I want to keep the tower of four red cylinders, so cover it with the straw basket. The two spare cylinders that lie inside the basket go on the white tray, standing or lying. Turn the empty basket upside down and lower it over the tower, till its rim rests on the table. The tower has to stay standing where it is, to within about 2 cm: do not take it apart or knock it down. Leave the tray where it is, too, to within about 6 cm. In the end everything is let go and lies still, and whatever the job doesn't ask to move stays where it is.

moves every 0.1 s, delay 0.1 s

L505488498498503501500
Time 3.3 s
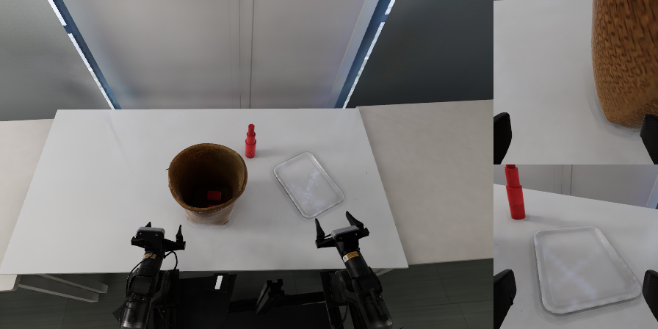C560 R570727329480529594597492523100 L432739326504545589600506492100

L510475495496506501500
L518459491492510502500
L522450488490513503500
L527443486487517503489
L531440485486518503489
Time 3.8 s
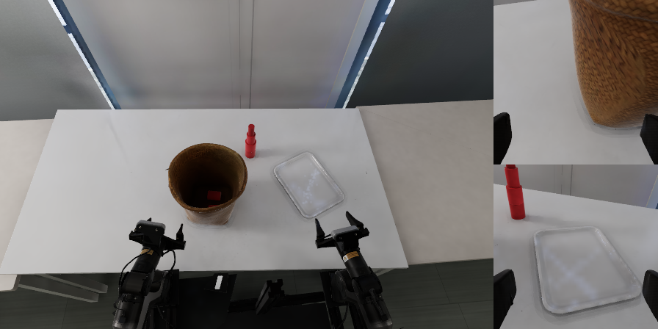C560 R570727329480529594597492523100 L439722322514553583597508478095

L533441494483515501484
L533443504482512501489
L535454519480508499486
L535463530480504498491
L533483541479501501495
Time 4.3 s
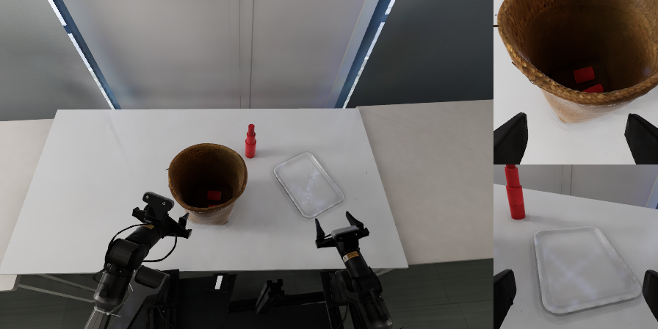C560 R570727329480529594597492523100 L449700325524570567593504463074

L533497546478501504500
L531518547477503509500
L528533547476504513500
L524547543476505515500
L520555541476506516500
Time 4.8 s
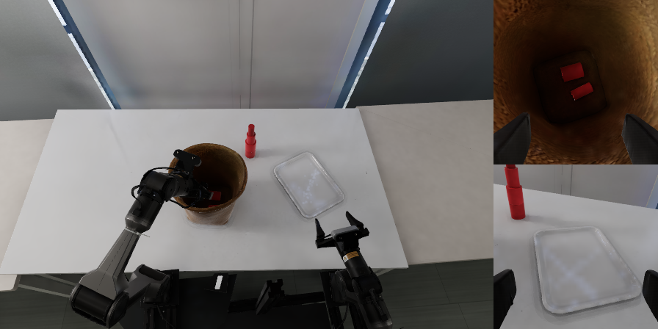C560 R570727329480529594597492523100 L462707348516592536591500460071

L514550532480505512500
L510546526483503509500
L506528514490501505500
L503512506496501503500
L502501501
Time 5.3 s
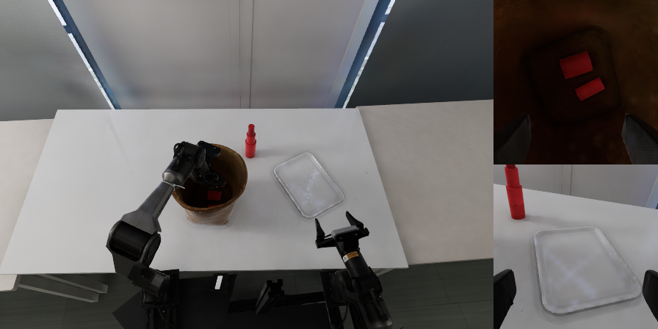C560 R570727329480529594597492523100 L465723358506599514590501457071

L502499500
hold
L502500499
hold
hold
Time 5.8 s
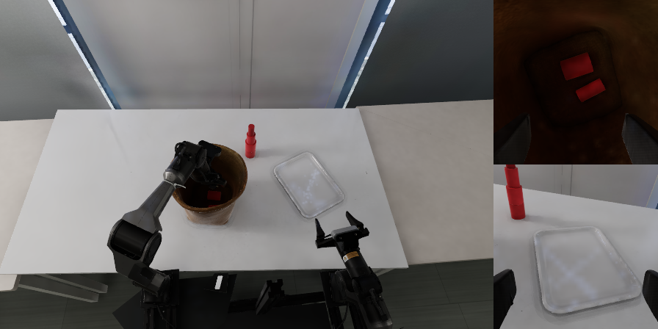C560 R570727329480529594597492523100 L466723358506599515590502456071

hold
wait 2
L501512501500499498500
L501524502501498497500
L502540503502497496500
L505550505504496494500
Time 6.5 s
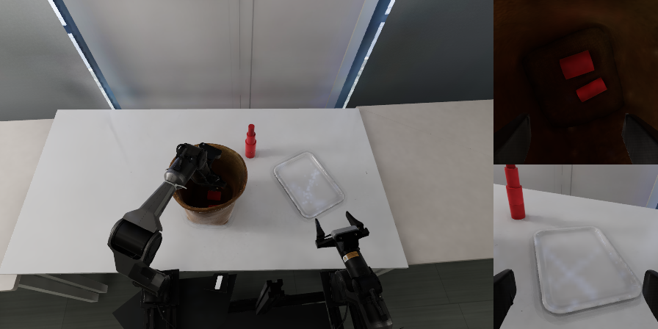C560 R570727329480529594597492523100 L465727357505599515590502456071

L506553506505496493505
L507553507506495492505
L506546507506495493500
L506540508506495493500
L504524506504496495500
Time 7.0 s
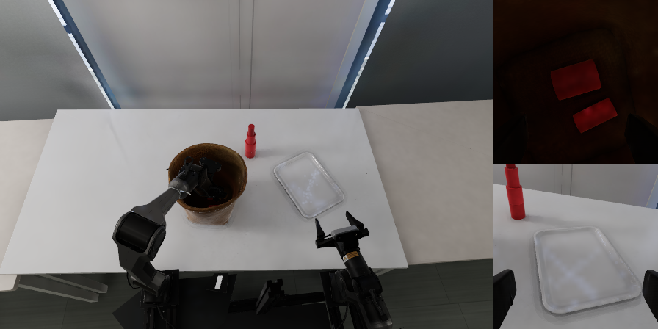C560 R570727329480529594597492523100 L466750359511597520592498460075

L503511504503497496500
L502503503502498498500
L502501502
hold
hold
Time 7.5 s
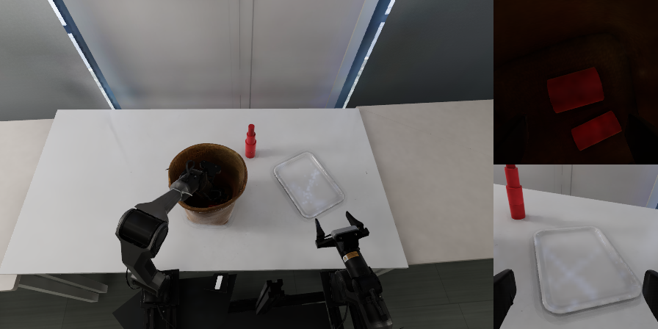C560 R570727329480529594597492523100 L467753360512597522592497461075

hold
hold
hold
hold
hold
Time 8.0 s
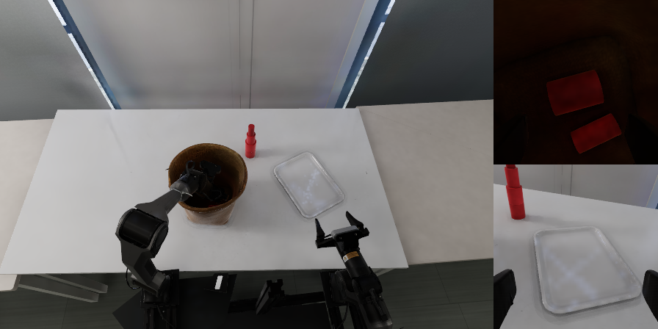C560 R570727329480529594597492523100 L467753360513596523592497462075

L501510502501499498500
L503519505503497496500
L503525508504497496500
L503526510504497496500
L503523510504498497500
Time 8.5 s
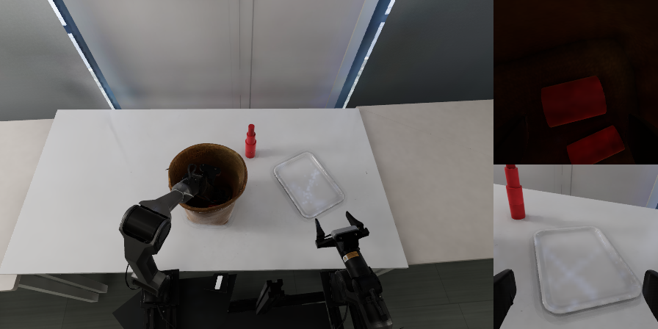C560 R570727329480529594597492523100 L468759361515595526594494465075

L503520509504499498500
L502512507503500499460
L501505504502500500460
L501501502501501500460
L500500501500501500460
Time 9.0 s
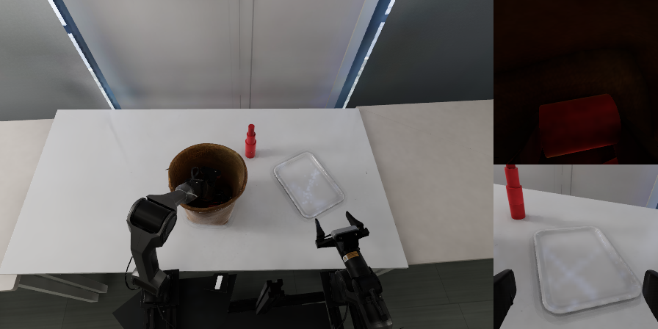C560 R570727329480529594597492523100 L469766363517594530594493467053

L500500500500501500460
L500500500500501500460
hold
hold
hold
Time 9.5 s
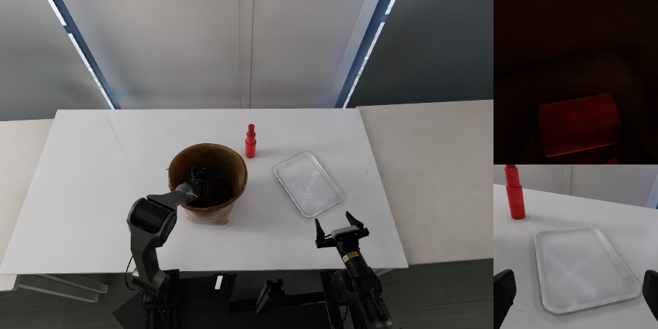C560 R570727329480529594597492523100 L470766363518594530594493467053

hold
L499491498497501502490
L498481496495502503490
L499464495493503503490
L501449495494504502490
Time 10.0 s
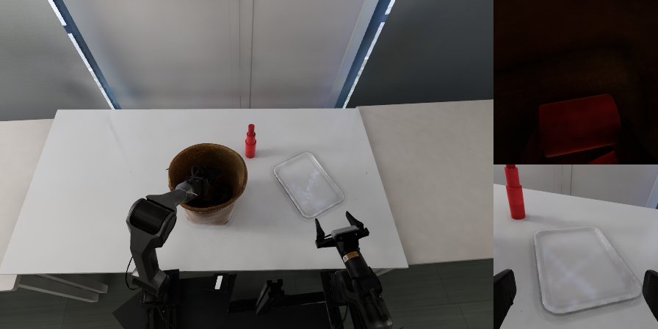C560 R570727329480529594597492523100 L470762362517596524593493465053

L502438496496503499490
L503435496498502497490
L504434496501501496490
L506434496503501495490
L510434497505502495490
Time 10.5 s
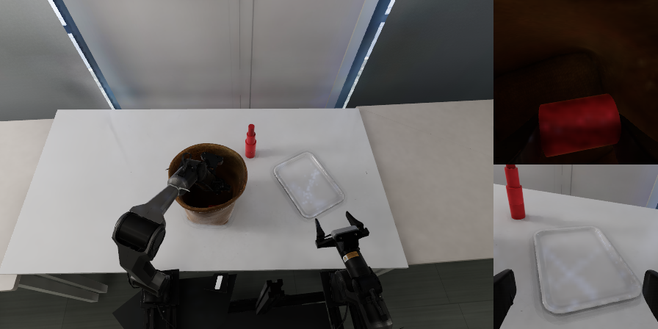C560 R570727329480529594597492523100 L473737362521595522592488461053

L512434498506503495490
L518434498508505495490
L522434497510507496490
L537436496514511496490
L547438496516514497490
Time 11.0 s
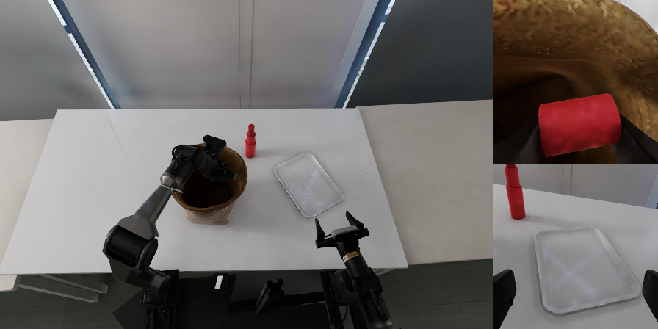C560 R570727329480529594597492523100 L480714363529591531588487454053

L560455498516515498490
L569473501515515500490
L572502504511513501490
L572519507509510501490
L567532509507507500490
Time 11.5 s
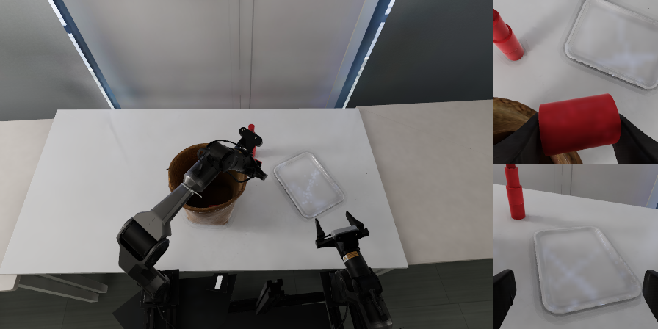C560 R570727329480529594597492523100 L508704363539584538575496434053

L565538509506505499490
L562542509505503498490
L561544509505502497490
L559545508505502495490
L559545507505502494490
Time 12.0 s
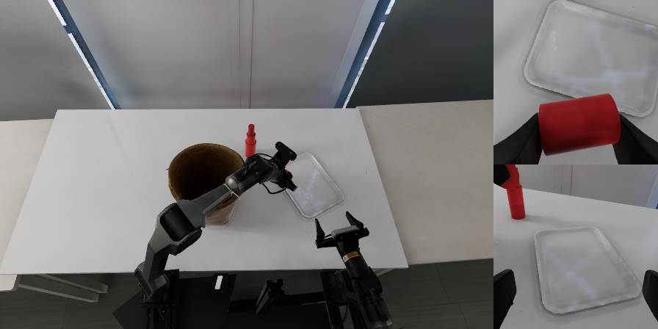C560 R570727329480529594597492523100 L534726366541583538570499428053

L559545507506502492490
L559545507506502491490
L557543506507503489490
L555541505507503488490
L548533504507503488490
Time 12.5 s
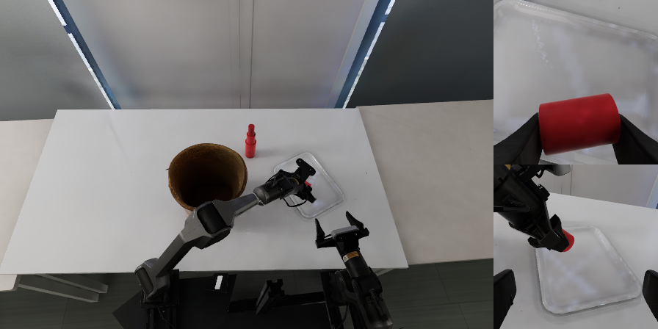C560 R570727329480529594597492523100 L558754368549577540567496426052

L542526503506503489490
L534516503506503490490
L528509503505502491490
L519499503504502493514
L511495501503501496514
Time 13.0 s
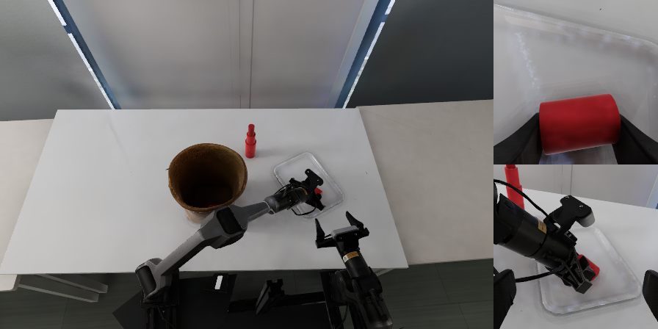C560 R570727329480529594597492523100 L570765369558570543564493424053

L505495500502501498511
L505492500
L505490500
L505491500
L504491500
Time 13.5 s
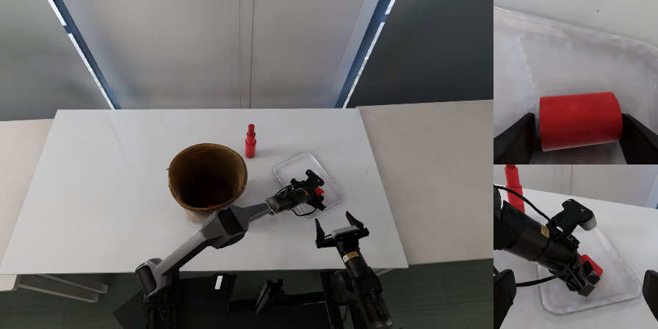C560 R570727329480529594597492523100 L571766369559569543564493423064

L503492501
L502494501
L501494501
L501496501
L501497501
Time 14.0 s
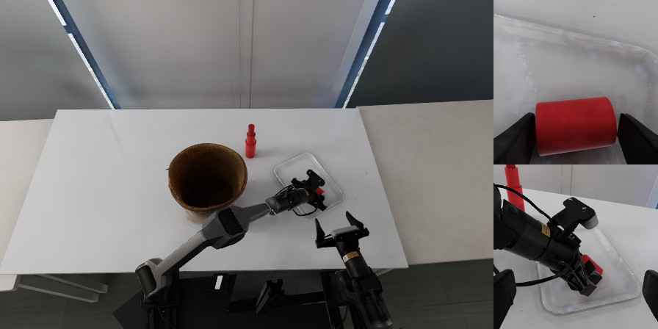C560 R570727329480529594597492523100 L571765369560568543563493423064

L500498500
hold
hold
hold
L499503500
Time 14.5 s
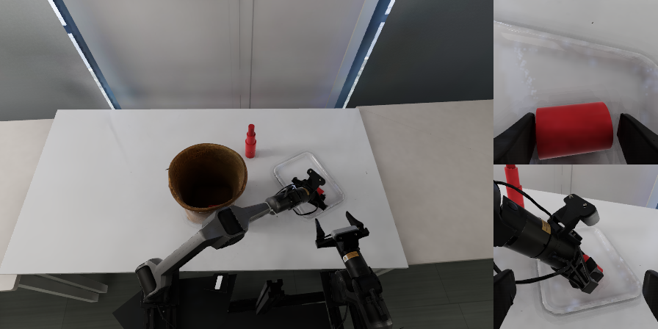C560 R570727329480529594597492523100 L572764369560567543563493423064

L499502500
L499502500
L499502500
L499502500
L499502500
L494490496499500502510
L488478492498500504510
L478461490498499506505
L470451489498499507500
L458445491499499509500
L449443493500499511500
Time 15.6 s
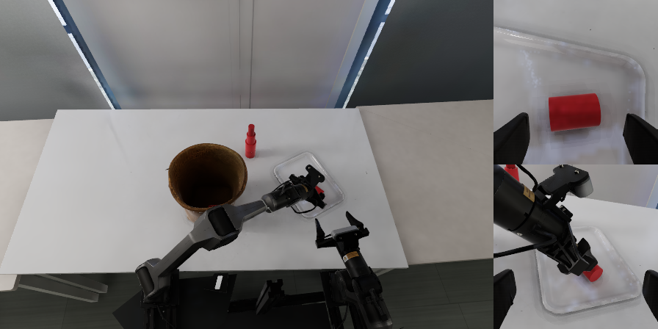C560 R570727329480529594597492523100 L565750366557571543564496423073

L441444498501499512507
L436445502502498512507
L434447503502498512508
L433449503503497511505
L431451503503496510507
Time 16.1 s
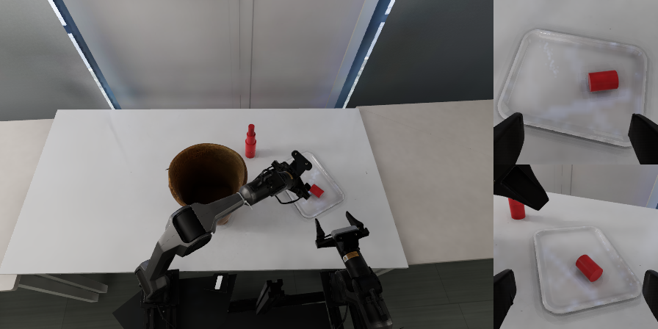C560 R570727329480529594597492523100 L543724364547576545565505424082

L430453503502495508505
L426459503499491505507
L423463502496488503505
L419478500486480497506
L417490498479474492500
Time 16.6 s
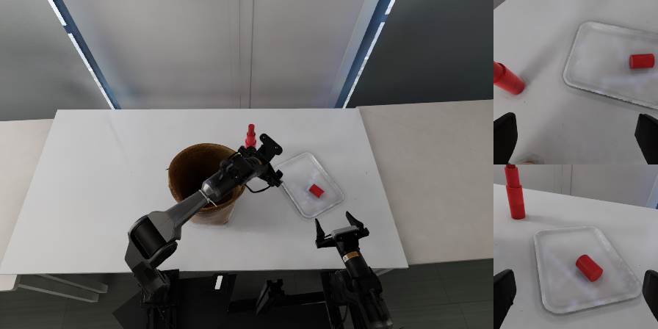C560 R570727329480529594597492523100 L510701365536578552574509434093

L418510495473468489500
L421523493469465487500
L435542490470469493500
L447555488471474498500
L463562486475482503500
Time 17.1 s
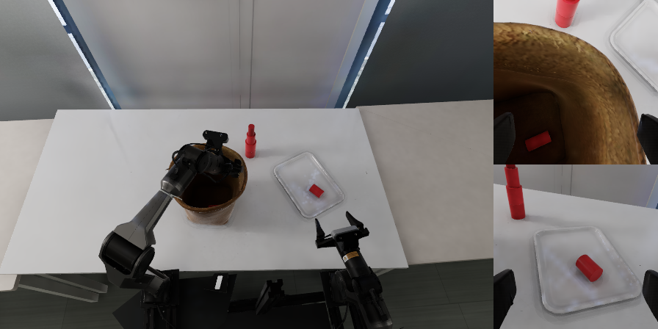C560 R570727329480529594597492523100 L479710362527589537595482475095

L473564485477487506500
L480566486480491508500
L482566486482493508500
L484565488485494509500
L485564490487495509500
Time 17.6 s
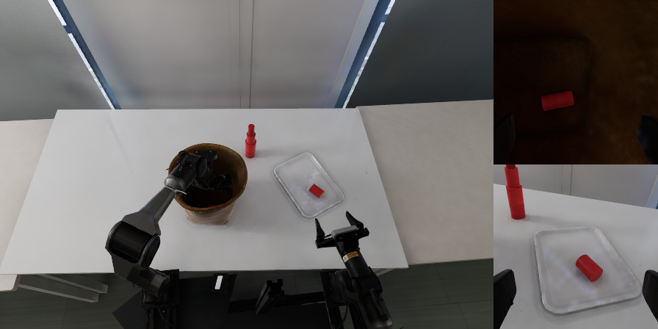C560 R570727329480529594597492523100 L471736355515598514599486492095

L487558492490496508500
L489552493491498508500
L493533495495499505500
L497517497497500503500
L499507498
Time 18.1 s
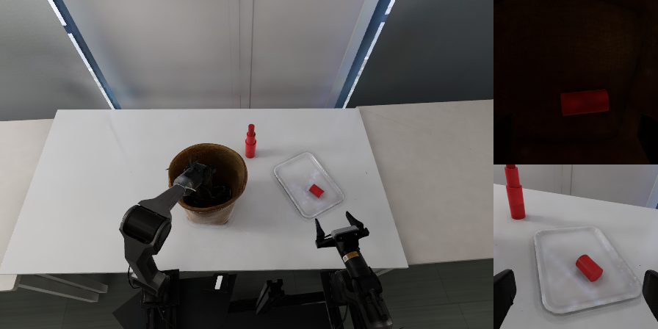C560 R570727329480529594597492523100 L467752353507600505600494497095

L499505498
L499505498
L499505498
L499504498
L499502499
hold
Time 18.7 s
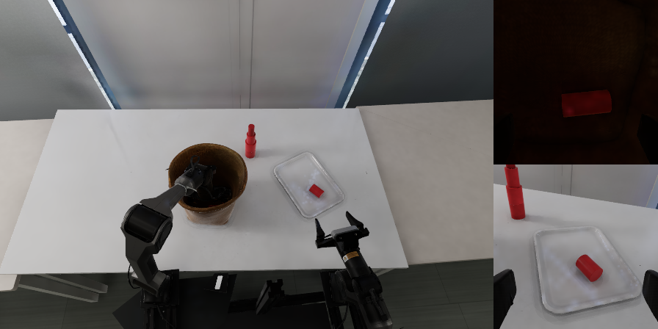C560 R570727329480529594597492523100 L467753352506600504600494497095

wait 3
L499510499498504502500
L499521499496508504500
L498527499496507503500
L498528501498503502500
L499524502500498500500
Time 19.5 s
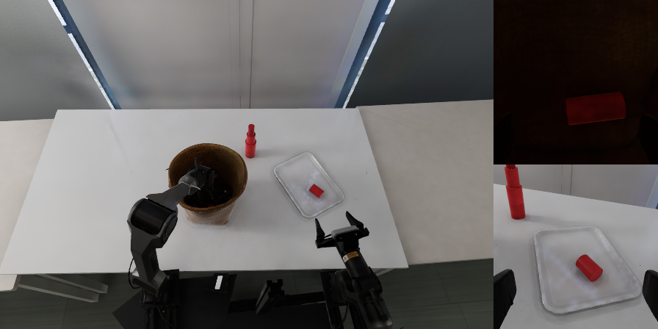C560 R570727329480529594597492523100 L466761351502600498600498492095

L499521501501494500500
L500513501501495500460
L501506501501497500460
L501502501501499500460
L501501500501500500460
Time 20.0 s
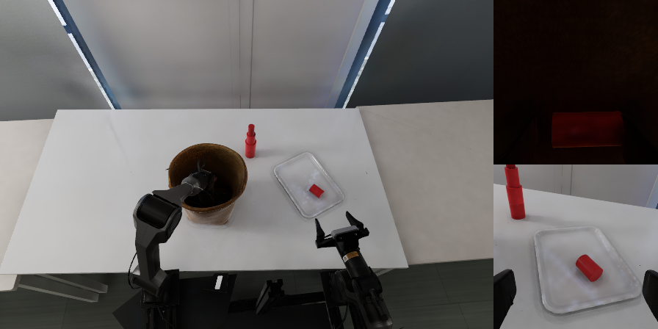C560 R570727329480529594597492523100 L465766352501600499600499496056

L501501500501500500460
L500501500501500499460
L500500500501500499460
L500501500500500500460
hold
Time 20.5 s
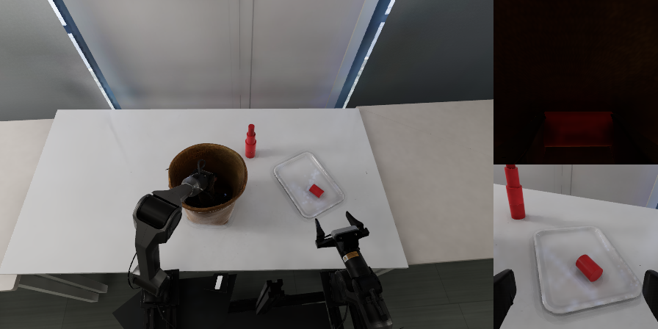C560 R570727329480529594597492523100 L465767352501600499600499496048

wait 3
L502486502502500498490
L503473503503501497490
L506454505506501494490
L508440507507501492490
L510432509508501491490
L512431509509501490490
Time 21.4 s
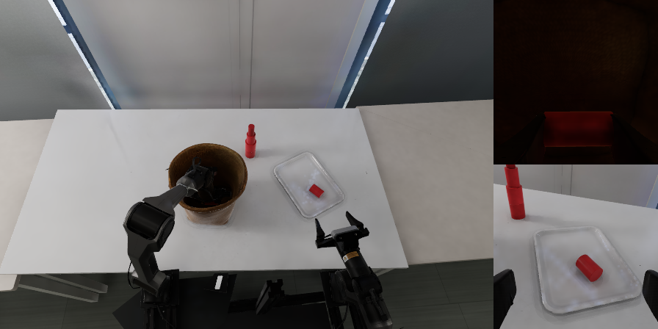C560 R570727329480529594597492523100 L468754354507600507600494494048

L514431508510503490490
L516431507511504490490
L520432506512507491490
L522433504513510492490
L529432502515514494490
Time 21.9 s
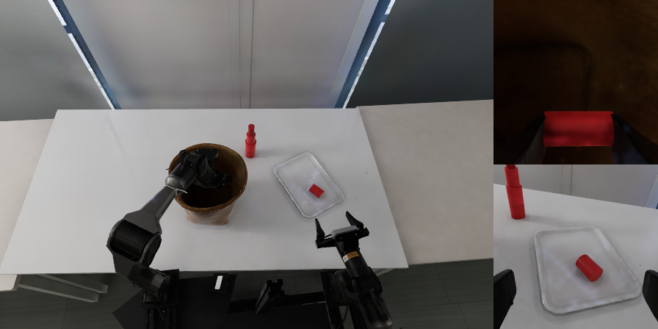C560 R570727329480529594597492523100 L474728359519596522598484487048

L535431500517517494490
L548434498520521496490
L557439497522524497490
L568459497521526500490
L575478500520526501490
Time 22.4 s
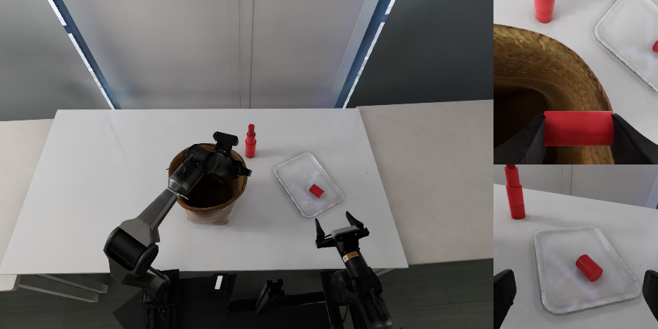C560 R570727329480529594597492523100 L496703361535585539587486453048

L575507503515523502490
L571526504511519503490
L564540505507514502490
L561546505506512501490
L558549505505510499490
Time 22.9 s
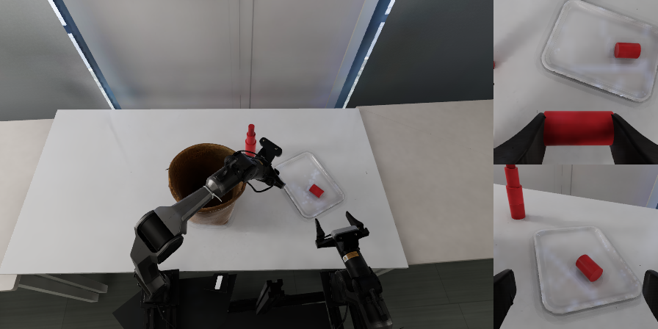C560 R570727329480529594597492523100 L522716362541583539572496431048

L556549505505509498490
L555550505505508496490
L555550505505507495490
L553549504506507494490
L551547503506506493490
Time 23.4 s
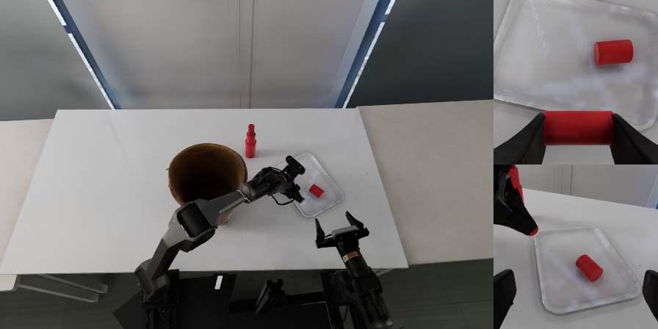C560 R570727329480529594597492523100 L546746364546581536563499422048

L544538503506506493490
L539530504506505493490
L531519504505504493490
L526512503505502493490
L518500503504501495524
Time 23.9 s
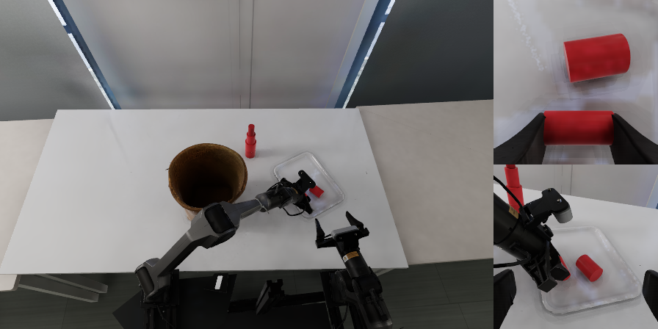C560 R570727329480529594597492523100 L558765364551578536558500419048

L513492502502500495524
L507490502501500497519
L505489502
L505488502
L506488502501500497500
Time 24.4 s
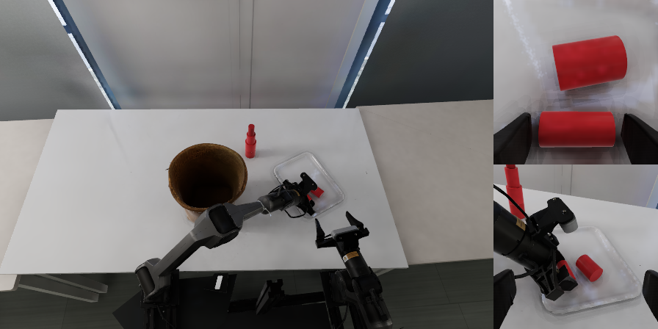C560 R570727329480529594597492523100 L560767365553576537557500418070

L505489502
L503491501
L502494501
L501495500
L501496500
